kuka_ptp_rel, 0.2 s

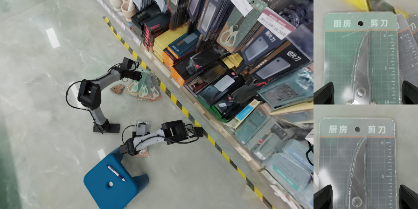R joints 109 114 83 -70 27 111, -31 23 57, 48 -3 -88, -1 -100 2, 69. L joints -24 109 76 -27 6 -9, 417 106 69, 41 -29 -86, -32 -93 17, 72. Camera -108 -102 957, 31 4 -95, 5 -100 -3

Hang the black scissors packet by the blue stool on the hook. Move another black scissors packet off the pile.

R: PTP_REL {A1 0.43, A2 0.32, A3 -1.69, A4 2.09, A5 0.33, A6 -0.52}
R: GRIP(72.1)
L: PTP_REL {A1 -0.21, A2 0.60, A3 -1.57, A4 2.08, A5 -0.41, A6 -0.01}
L: GRIP(71.8)
